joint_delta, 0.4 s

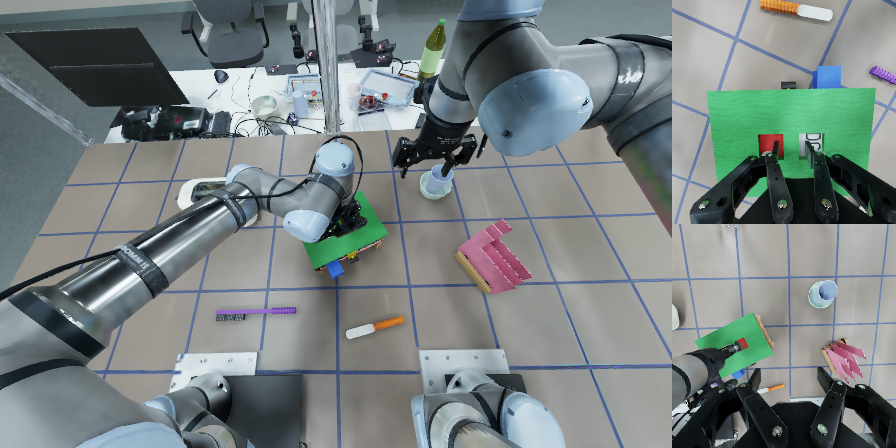R joints 93 -89 84 -86 -91 4, 498 -215 373, -1 -1 -100, -1 -100 1, 87. L joints -117 -111 -94 -65 90 129, 479 -18 149, 0 0 -100, -41 91 1, 44. Camera 181 -34 810, 42 3 -91, -2 -100 -5

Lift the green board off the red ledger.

R500500500500500500501 L499497497505500499460
